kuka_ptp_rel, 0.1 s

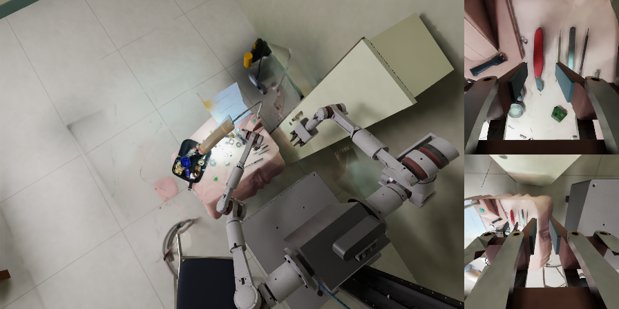R joints 60 113 80 100 37 56 70, 409 -194 283, 1 9 -100, -100 0 -1, 19. L joints -140 -109 150 -55 -42 83 32, 562 -89 35, -1 -26 -97, -100 2 0, 41. Camera 305 258 1436, 19 -14 -97, -57 -82 0

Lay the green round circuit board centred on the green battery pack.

R: GRIP(20.1)
L: PTP_REL {A1 0.50, A2 1.79, A3 -0.59, A4 -4.22, A5 0.44, A6 2.96, A7 -2.82}
L: GRIP(44.3)
